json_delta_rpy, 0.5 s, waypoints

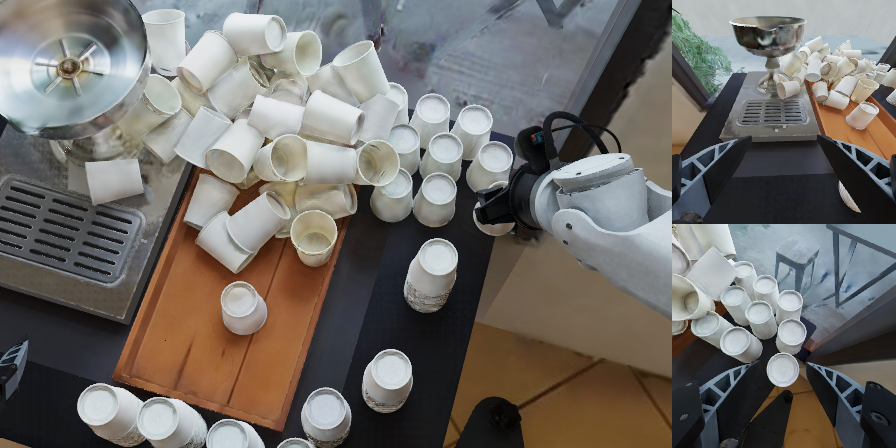R 512 -219 91, 48 15 -87, 30 -95 1, 55. L 352 398 152, 74 -32 -59, -39 -92 2, 80. Camera 114 24 1061, 36 -2 -93, -6 -100 0

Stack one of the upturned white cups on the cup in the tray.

{"right": {"position": {"x": 0.4, "y": -0.9, "z": -36.1}, "grip": 0.70}}
